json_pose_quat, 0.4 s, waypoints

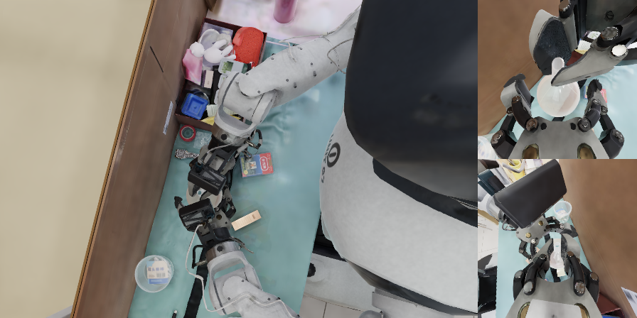R 335 80 224, 23 85 -47, 97 -26 0, 14. L 339 63 169, 54 -78 -32, -81 -58 4, 107. Camera 233 123 1148, 4 -15 -99, -97 -24 0
{"right": {"position": [0.335, 0.080, 0.224], "rotation": [0.312, -0.680, -0.523, -0.408], "gripper": 0.014}, "left": {"position": [0.339, 0.063, 0.169], "rotation": [0.281, 0.727, -0.361, 0.512], "gripper": 0.107}}

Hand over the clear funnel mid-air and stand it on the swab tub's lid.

{"right": {"gripper": 0.007}, "left": {"position": [0.339, 0.063, 0.168], "rotation": [0.281, 0.728, -0.361, 0.511], "gripper": 0.090}}
